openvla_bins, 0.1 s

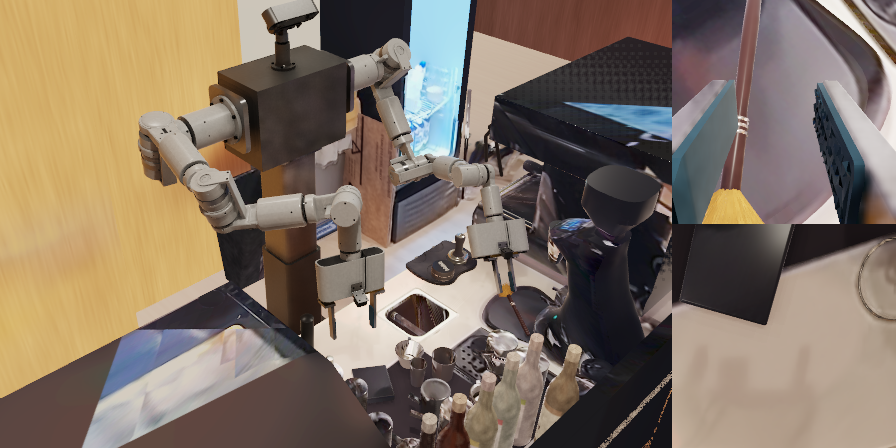R 40 239 1608, 5 93 36, -90 20 -40, 94. L 463 173 1883, 14 98 -12, -98 12 -18, 30. Base. Camera 1282, 0 -83 -56

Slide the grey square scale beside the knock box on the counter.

134 141 135 121 141 133 255 128 128 128 128 128 128 82 128 128 128
